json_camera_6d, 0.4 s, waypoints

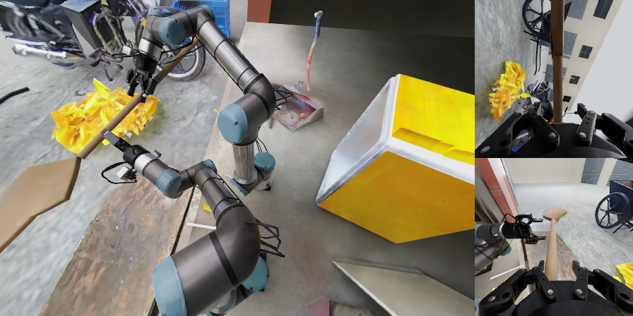R -413 -246 746, -41 88 25, -83 -47 30, 68. L -466 -79 679, -81 -53 25, -5 -36 -93, 82. Camera 1239, 0 -53 -85
{"right": {"position": [-0.413, -0.246, 0.746], "rotation": [-0.382, 0.078, -0.921, -0.827, -0.473, 0.303], "gripper": 0.068}, "left": {"position": [-0.466, -0.079, 0.679], "rotation": [-0.586, 0.765, -0.267, -0.053, -0.364, -0.930], "gripper": 0.082}}

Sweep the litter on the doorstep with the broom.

{"right": {"position": [-0.413, -0.246, 0.746], "rotation": [-0.382, 0.078, -0.921, -0.827, -0.473, 0.303], "gripper": 0.028}, "left": {"position": [-0.498, -0.103, 0.690], "rotation": [-0.587, 0.768, -0.256, -0.054, -0.353, -0.934], "gripper": 0.071}}
